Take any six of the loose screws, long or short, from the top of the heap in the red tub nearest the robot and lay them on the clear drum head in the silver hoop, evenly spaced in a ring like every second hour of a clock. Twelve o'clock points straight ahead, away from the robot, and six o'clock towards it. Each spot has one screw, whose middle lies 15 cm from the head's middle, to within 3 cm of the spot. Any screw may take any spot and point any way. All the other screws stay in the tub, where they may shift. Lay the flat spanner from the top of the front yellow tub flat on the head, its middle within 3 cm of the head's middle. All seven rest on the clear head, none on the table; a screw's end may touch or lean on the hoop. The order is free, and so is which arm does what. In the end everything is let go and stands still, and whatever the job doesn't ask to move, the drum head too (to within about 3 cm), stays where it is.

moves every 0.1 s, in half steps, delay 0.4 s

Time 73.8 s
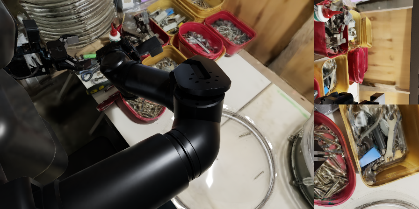C565 R488664347530595505541492409004e519580281 L445635368584524549551499414107e330596298

hold
hold
hold
hold
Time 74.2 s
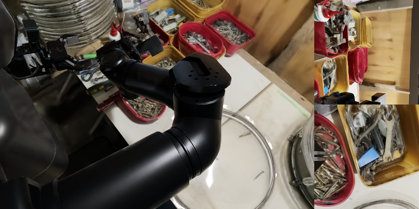C565 R489663347530595505540492409004e519579281 L445635368584524549551499414107e330596298

hold
hold
R503500502503500499497e502500497
R516498513508500498497e505500492
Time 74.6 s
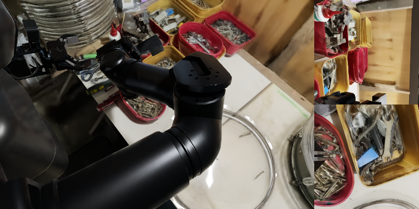C565 R489663347530595505540492409004e519578281 L445635368584524549551499414107e330596298

R533498526516498498497e511502483
R551496538524498496497e516504475
R570492546529500493497e521506468
R584488550534498491497e522508462
R597482552538496489497e525508454
R613474550540494486497e528508447
